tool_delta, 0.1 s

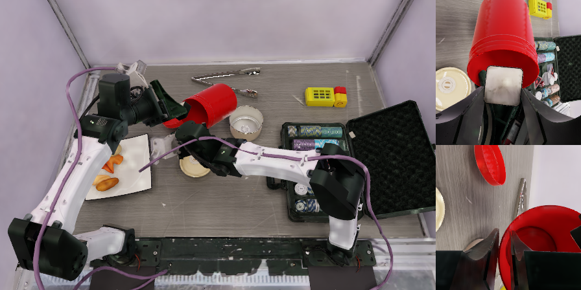R -101 765 501, -49 49 72, -1 -83 56, 11. L -135 672 500, 56 47 68, 73 -66 -14, 41. Camera 943, -3 86 50, 100 3 0

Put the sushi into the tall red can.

R500503499499500501489 L487503527499509500459
